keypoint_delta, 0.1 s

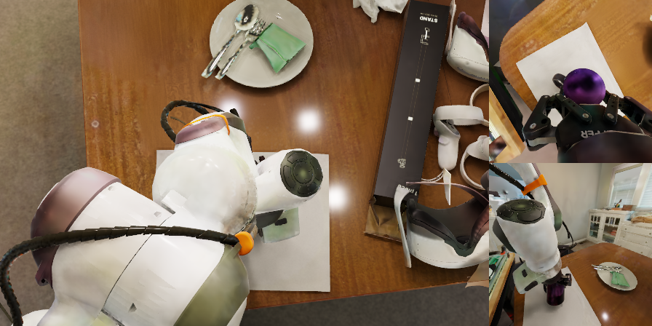R -12 1303 348, -27 95 13, 51 3 86, 82. Camera 1390, 0 95 31, 100 0 0

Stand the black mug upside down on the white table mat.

R531518471459463576417458506
